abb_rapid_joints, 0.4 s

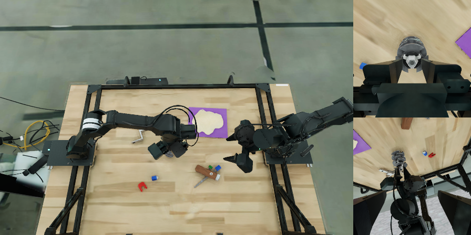R joints 22 58 61 -49 17 35, -56 -177 268, 2 72 -70, -94 26 24, 80. L joints -1 123 103 -69 -1 54, 14 41 94, 1 -1 -100, 60 -80 1, 34. Camera -291 4 1042, 43 1 -91, -1 -100 -1
T_ROB_R: MoveAbsJ [22.0,57.8,60.6,-49.0,16.6,35.4], vmax, fine, tool0;
T_ROB_R: g_MoveTo 79.8;
T_ROB_L: MoveAbsJ [-1.1,123.3,103.1,-69.1,-0.9,54.5], vmax, fine, tool0;
T_ROB_L: g_MoveTo 33.5;

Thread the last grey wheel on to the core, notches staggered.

T_ROB_L: MoveAbsJ [-1.2,123.6,101.6,-67.3,-1.3,54.2], vmax, fine, tool0;
T_ROB_L: g_MoveTo 0.0;
